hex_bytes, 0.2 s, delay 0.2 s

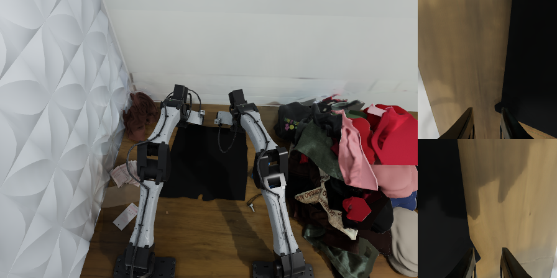R 140 888 695, 6 88 47, 13 -47 87, 22. L -110 889 725, 5 87 48, -10 49 -87, 23. Camera 932, 1 82 57, 100 -1 0

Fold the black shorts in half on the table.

8017F9804800800800C6F802807802800800800C7A
